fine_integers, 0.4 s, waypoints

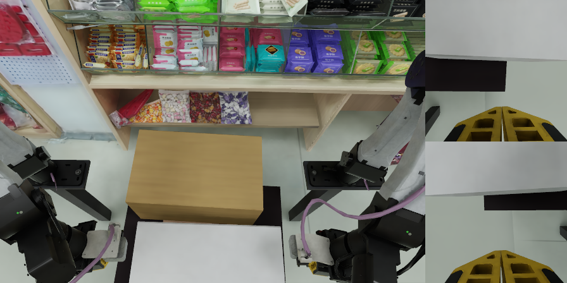R -228 -266 562, -16 34 -93, 98 -5 -19, 0. L -216 200 565, -18 -38 -91, -98 -3 21, 0. Camera -276 -25 1260, 45 -2 -89, 0 -100 2
-22795,-26592,56170,-20420,-18785,-1590,0,-21633,20033,56546,19958,-18550,1740,0

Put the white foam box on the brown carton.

-23186,-24391,56970,-19717,-18522,-3724,13,-22039,18634,57146,19266,-19040,3302,16
